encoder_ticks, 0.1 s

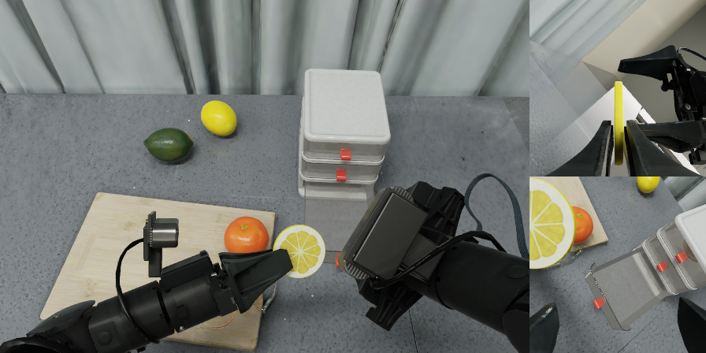R joints 37 65 -70 -5 50 -27, 254 -109 236, 66 37 -65, 74 -49 46, 74. L joints -33 72 -36 51 -51 -91, 231 -4 221, 41 -91 8, -63 -22 74, 5. Camera 2 4 653, 62 2 -78, 3 -100 0
2468,2785,1251,1993,2614,1746,74,1669,2873,1640,2632,1465,1011,5

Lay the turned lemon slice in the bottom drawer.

2423,2764,1235,2155,2653,1422,75,1591,2929,1593,2607,1460,968,1
